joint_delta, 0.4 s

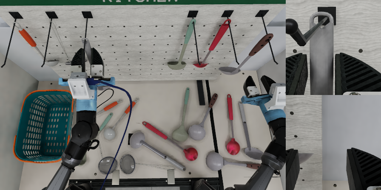R joints -41 82 -82 61 45 -68, 424 -449 367, 95 -2 -30, -1 -100 5, 43. L joints -31 84 -92 88 29 -82, 465 162 512, 99 0 16, 0 -100 -1, 24. Camera 148 4 1021, 32 -2 -95, -2 -100 1

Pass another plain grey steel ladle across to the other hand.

R488573445359556570501 L494486520514506486516
